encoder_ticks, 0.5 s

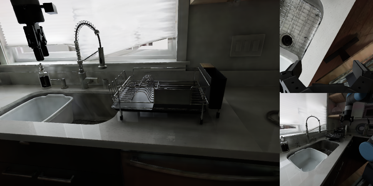R joints -199 -111 112 -95 -90 17, 378 13 316, 4 -2 -100, -59 -81 -1, 85. Camera 105 -602 395, 74 56 -37, 59 -81 -5
-211,790,3328,973,1021,2246,85

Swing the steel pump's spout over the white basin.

25,1057,3177,750,961,2279,85
